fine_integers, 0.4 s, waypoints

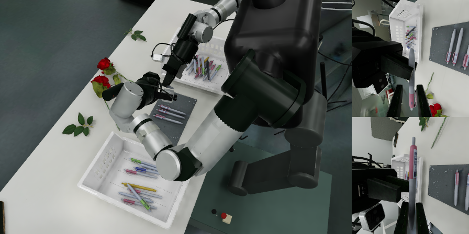R 305 -1 234, 23 78 -57, -2 -59 -81, 10. L 343 21 246, -3 -85 -53, 2 53 -85, 22. Camera 38 609 1007, 19 -52 -84, -94 -35 0
30455,-122,23401,-21876,1569,-2459,957,34272,2051,24645,-555,-27278,15211,2167

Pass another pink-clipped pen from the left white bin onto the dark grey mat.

30451,-134,23388,-21857,1577,-2447,0,35353,10768,13609,1320,-30161,9564,2322
